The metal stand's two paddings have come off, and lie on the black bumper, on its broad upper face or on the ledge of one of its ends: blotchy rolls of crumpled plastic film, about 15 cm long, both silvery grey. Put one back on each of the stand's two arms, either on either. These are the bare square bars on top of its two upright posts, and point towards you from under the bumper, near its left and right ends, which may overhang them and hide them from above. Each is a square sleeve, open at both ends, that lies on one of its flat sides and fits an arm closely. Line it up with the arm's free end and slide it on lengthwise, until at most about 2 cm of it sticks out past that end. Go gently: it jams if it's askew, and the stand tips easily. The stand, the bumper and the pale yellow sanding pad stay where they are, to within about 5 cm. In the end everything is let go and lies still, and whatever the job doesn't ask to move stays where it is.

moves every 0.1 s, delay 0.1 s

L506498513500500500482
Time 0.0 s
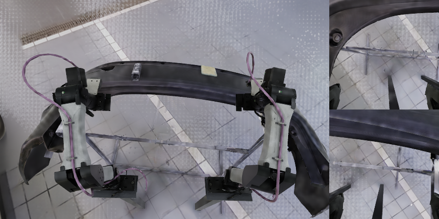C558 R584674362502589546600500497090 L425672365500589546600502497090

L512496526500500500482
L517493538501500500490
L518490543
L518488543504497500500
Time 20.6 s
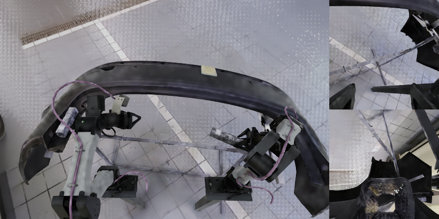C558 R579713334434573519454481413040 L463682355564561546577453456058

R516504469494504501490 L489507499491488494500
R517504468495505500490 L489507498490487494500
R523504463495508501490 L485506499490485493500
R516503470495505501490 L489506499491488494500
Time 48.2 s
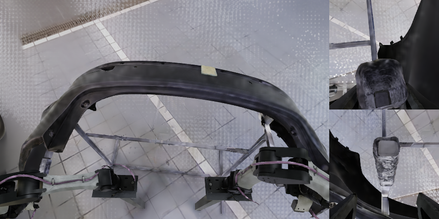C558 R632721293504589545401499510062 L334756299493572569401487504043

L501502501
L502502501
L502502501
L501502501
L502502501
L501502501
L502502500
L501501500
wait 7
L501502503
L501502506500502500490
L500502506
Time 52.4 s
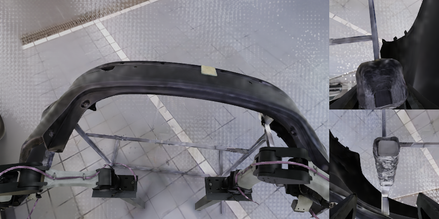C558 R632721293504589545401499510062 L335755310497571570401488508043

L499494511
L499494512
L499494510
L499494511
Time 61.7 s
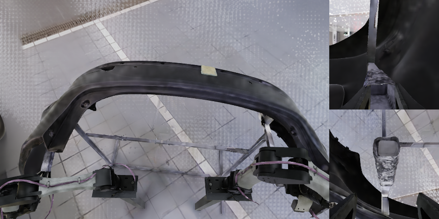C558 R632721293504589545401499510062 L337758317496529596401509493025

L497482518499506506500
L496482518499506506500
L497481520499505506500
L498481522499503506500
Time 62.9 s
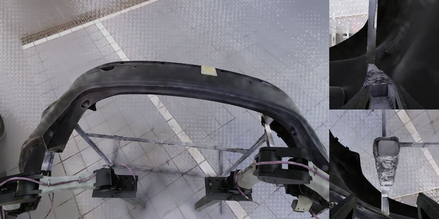C558 R632721293504589545401499510062 L337757318495530595401507492024

L499497501500500501500
L499495500
L498493500501499501500
L497491500
L496488499502498502500
L495486498502497502500
L494484498502497502500
L494482499503497503500
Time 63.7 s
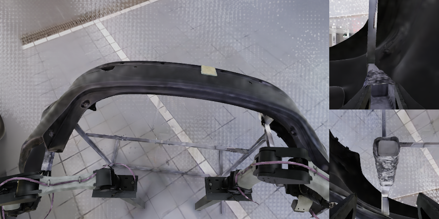C558 R632721293504589545401499510062 L337757318495529595401508492024

L494482499502497503500
L494482499502497503500
L494482502502498503500
L495482505501499503500
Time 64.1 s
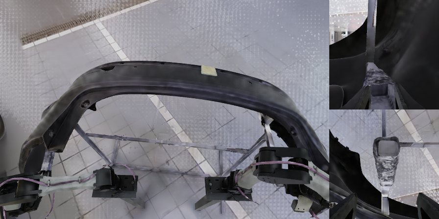C558 R632721293504589545401499510062 L338757318494528596401508491024

L495482505501499503500
L495482506500499503500
L495481509500499503500
L496481510501499503500
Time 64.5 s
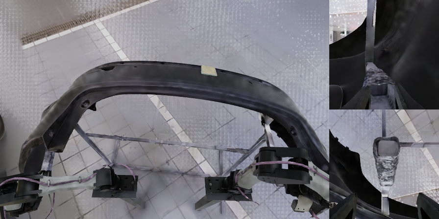C558 R632721293504589545401499510062 L338757318492528596401508490024

L496481512501500503500
L496481515501501503500
L497481516501501503500
L497480519501501503500
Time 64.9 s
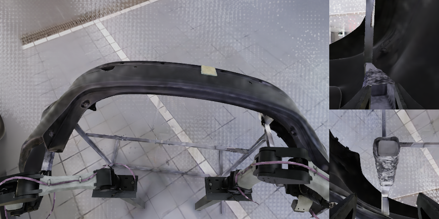C558 R632721293504589545401499510062 L338757318491529595401508488024

L498480521502502503500
L498480522502503503500
L498480525502503503500
L500500500500500500500
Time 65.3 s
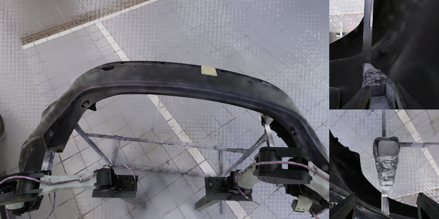C558 R632721293504589545401499510062 L337757318489530595401508486024

hold
hold
L500499502
L500499502
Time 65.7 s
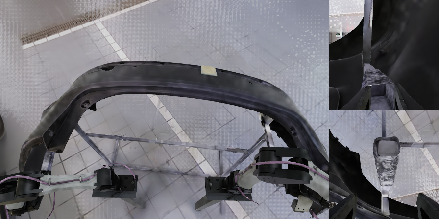C558 R632721293504589545401499510062 L337757318489530595401508486024

L500499502
L501497496500498500500
L501496491500497500500
L501496490500496500500
L500496489500496500500
L497497487499496500500
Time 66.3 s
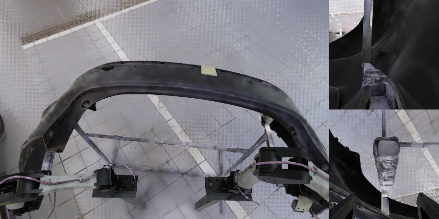C558 R632721293504589545401499510062 L338757318488529595401508486024

L495497485499496501500
L494497483498496501500
L492498481498495501500
L491498479498495502500
L491499480498495502500
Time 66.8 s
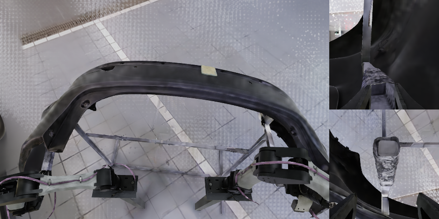C558 R632721293504589545401499510062 L338757317488528595402509485024

L492499482498496502500
L493500491498498502500
L493500494498499503500
L494501495498499503500
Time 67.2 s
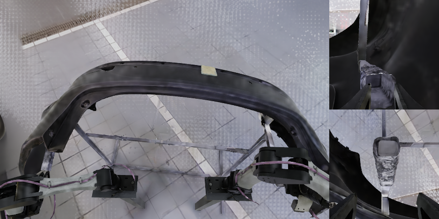C558 R632721293504589545401499510062 L337756313484528595402510481024

L494501495498499503500
L494501496498499503500
L495501497498500503500
L496501498
L497500498
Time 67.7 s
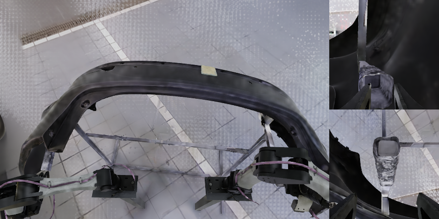C558 R632721293504589545401499510062 L336756313484529594402507481024

hold
hold
hold
hold
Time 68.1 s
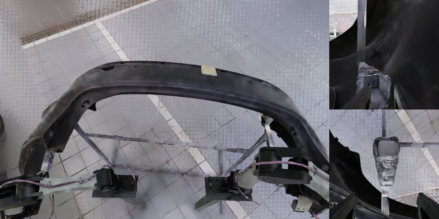C558 R632721293504589545401499510062 L336757312484530594402506481024

L502498499
L504496498500499499500
L505495500
L507494501
L505493502
L501491501
L499489500
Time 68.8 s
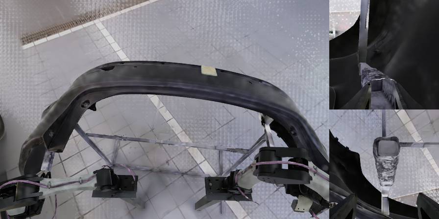C558 R632721293504589545401499510062 L338758313484530594402510480024

L498489500
L499489500
L499489500
L499490501
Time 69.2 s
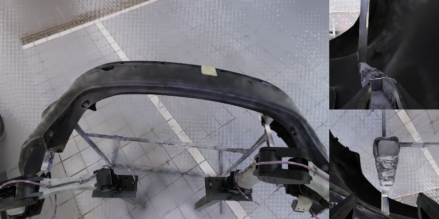C558 R632721293504589545401499510062 L338757313483530594402509480024

L499494501
hold
L501501501
L502502501
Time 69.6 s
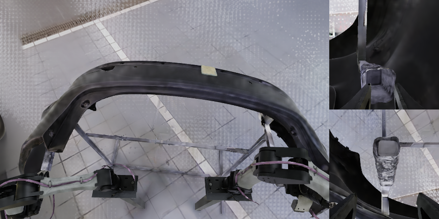C558 R632721293504589545401499510062 L337755312483530594402507480024

L501502501
L501502501
hold
hold
L501501500501500499495
L500501500501500499495
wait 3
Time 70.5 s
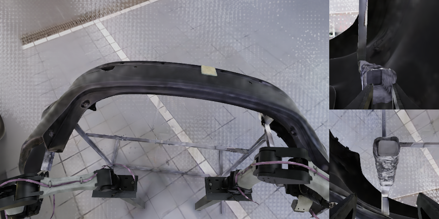C558 R632721293504589545401499510062 L337755312483530594402507480020

hold
L501502503500501500500
L503502507500502500500
L503502508
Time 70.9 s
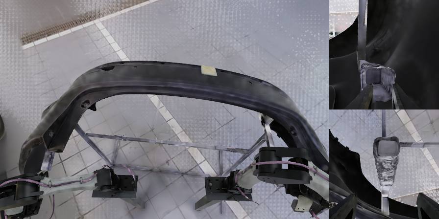C558 R632721293504589545401499510062 L337755312483530594402508480020

L503502509500503500500
L503501510500503500500
L503501509
L502501509500503501500
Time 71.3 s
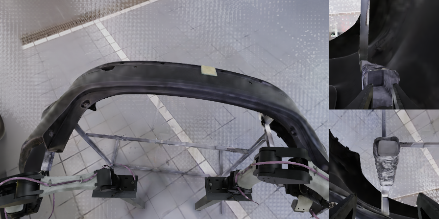C558 R632721293504589545401499510062 L337754315485530594402508482020

L501500509500503501500
L501500508
L500499508500503501500
L500499509500503502500
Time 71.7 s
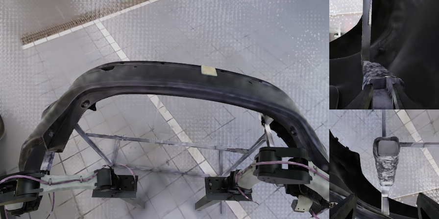C558 R632721293504589545401499510062 L337754317487530595401507485020

L500499509500503502500
L501499510500503502500
L500498509500503502500
L499498509500503502500
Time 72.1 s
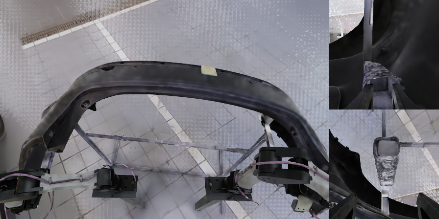C558 R632721293504589545401499510062 L337754319490530595401506487020

L499497510500503502500
L500497511500503502500
L500497510500503502500
L500496510500503503500
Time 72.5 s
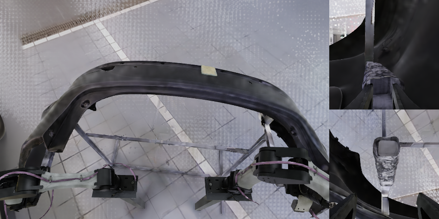C558 R632721293504589545401499510062 L337754322492530595401505490020

L499496510500503503500
L498496508500502503500
L498495509500503503500
L498494510500503503500
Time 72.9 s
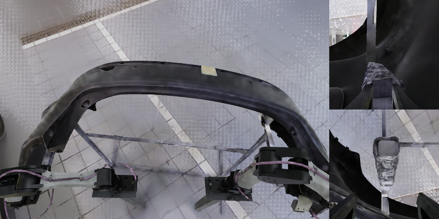C558 R632721293504589545401499510062 L338754324494530595400505492020

L498494510500503503500
L500495509500502503500
L499495508500502503500
L499494508500502503500
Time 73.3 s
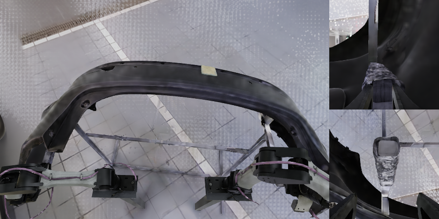C558 R632721293504589545401499510062 L338753327497530595400504495020

L499494509500502503500
L499494507500502503500
L499494506500502503500
L499493505
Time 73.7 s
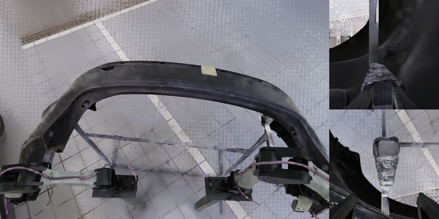C558 R632721293504589545401499510062 L338753328497530595400503496020

L499494505
L499494505
L499494505
L499494504
L499494503
L499494503
L499494502
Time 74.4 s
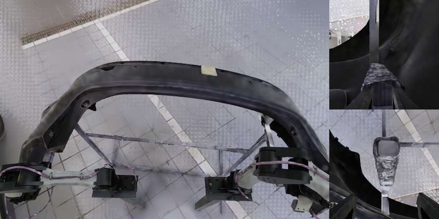C558 R632721293504589545401499510062 L338753328498530595400503497020

L499495501
L498497499
L499498498
L498498498
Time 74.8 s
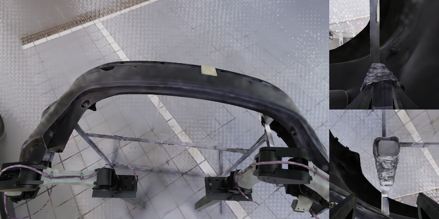C558 R632721293504589545401499510062 L338752329499531595400501499019

L499498498
L499498498
L499498498
L499498498
L499498499
L499498500
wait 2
L499499497501499499500
L498500494501498499500
L498500493
L498502491500497499500
L498505489499497499500
L499506490498497499500
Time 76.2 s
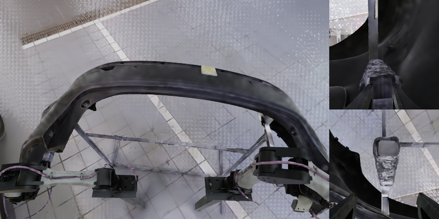C558 R632721293504589545401499510062 L337751328497528596400502496019

L500508493
L502509496
L501510497498500499506
L502510497498500499506
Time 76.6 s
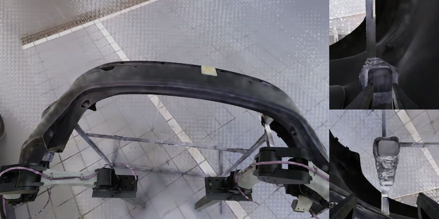C558 R632721293504589545401499510062 L337750327495528596400501494021

L501510497
L502509498
L502509498
L502509498
L503508501
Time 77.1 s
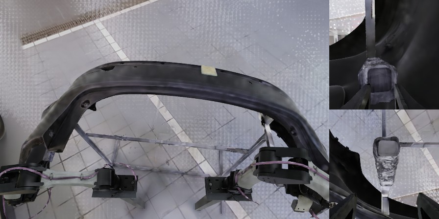C558 R632721293504589545401499510062 L337750326495528596400501494025

L503507505498502499500
L504506508498503499500
L504505509499503499500
L504504510499504499500
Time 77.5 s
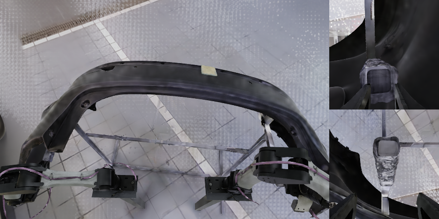C558 R632721293504589545401499510062 L336751326495529596400500494025

L504503511499504499500
L503503509499503499500
L504504507
L503504505
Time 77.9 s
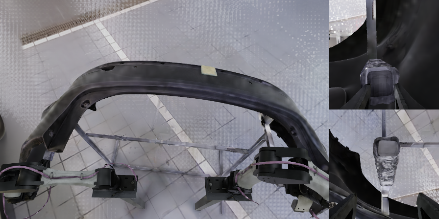C558 R632721293504589545401499510062 L337750328496529596400500496025

L503504504
L503504504
L503504504
L503504504
L502504503
L501503501
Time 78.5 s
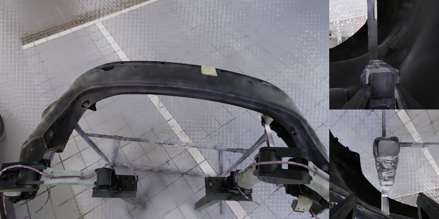C558 R632721293504589545401499510062 L337751329498530595400500498025

L501503500
L501503500
L501503500
L501503500
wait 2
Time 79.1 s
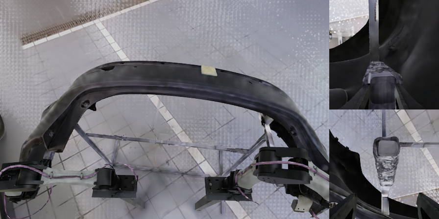C558 R632721293504589545401499510062 L338752329498530595400501498025

L499498499
L499498499
L499498499
L499498500
L499498500
L499498499
L499498499
L499498500
L499498500
L499498500
L498499495500499500500
L497500490500497500500
L497502482500495499500
L496505473501492498500
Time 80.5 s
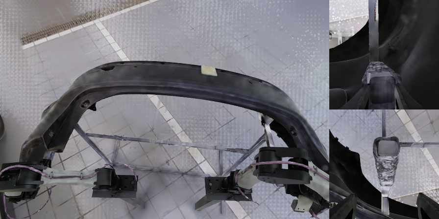C558 R632721293504589545401499510062 L337752329498530595400501497025

L497507469501491497500
L499509471501491497500
L502510478501493496500
L504511485501495496500
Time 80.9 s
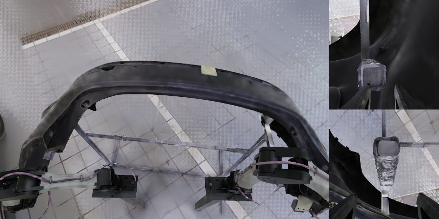C558 R632721293504589545401499510062 L335752319488530595401502487025

L505511489501496496500
L505512490501497496500
L505511490501497496500
L505511490501497496500
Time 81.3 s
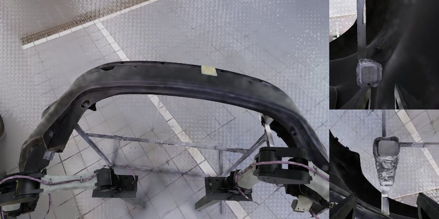C558 R632721293504589545401499510062 L334753315485530594401503483025

L504510490501497497500
L504509491501497497500
L504508493501498497500
L504508496
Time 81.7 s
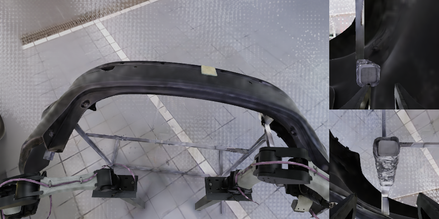C558 R632721293504589545401499510062 L334754312482530594402504480025

L504507498
L504506499
L504506499
L504506499
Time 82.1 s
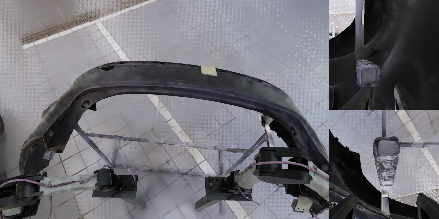C558 R632721293504589545401499510062 L335754312482530594402506480025

L503505499
L502503499
hold
hold
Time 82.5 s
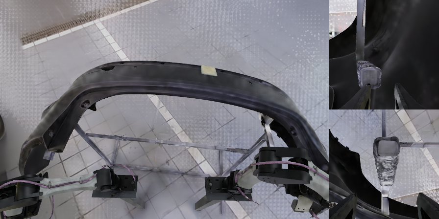C558 R632721293504589545401499510062 L335756311483530594402507480025

hold
hold
hold
hold
